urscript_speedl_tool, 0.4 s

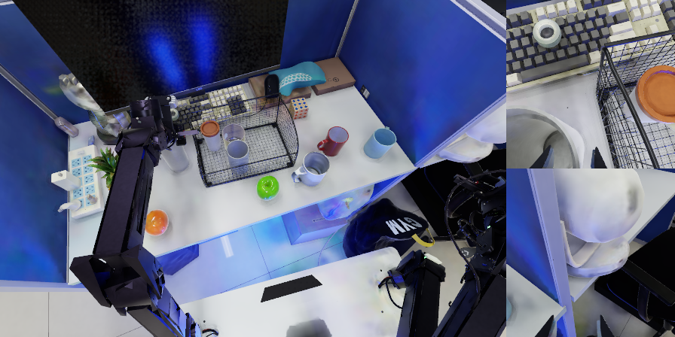R 551 495 233, 52 31 80, 84 -1 -55, 24. L -233 586 421, -3 74 67, 100 -1 6, 23. Camera 773, 0 89 46, 100 0 0

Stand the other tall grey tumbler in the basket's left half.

speedl(in_tool([0.000, 0.000, 0.000, 0.00, 0.00, 0.00]), a=5) # right
rq_move(187) # right
speedl(in_tool([0.000, -0.001, 0.001, 0.03, -0.01, 0.01]), a=5) # left
rq_move(255) # left
